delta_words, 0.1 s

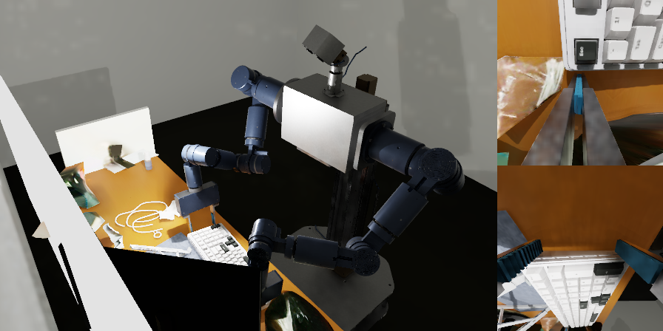R -177 1109 1211, 11 98 -17, 84 0 54, 92. L 13 1113 805, -5 100 8, 85 0 53, 0. Base. Head -22 51. Camera 1141, 0 56 83, 100 0 0

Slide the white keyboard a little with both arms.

R left 2 up 4 away 2 tipaway 0 close 1 L left 3 up 4 away 5 tipleft 1 B500500500
